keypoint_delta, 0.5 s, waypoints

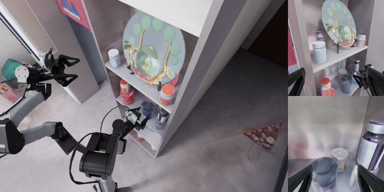R -3 733 348, 70 7 71, 72 -2 -70, 75. L -316 481 457, 98 -13 16, 16 0 -99, 98. Camera 921, 0 85 53, 100 0 0

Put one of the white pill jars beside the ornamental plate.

R400509587383502523442504586
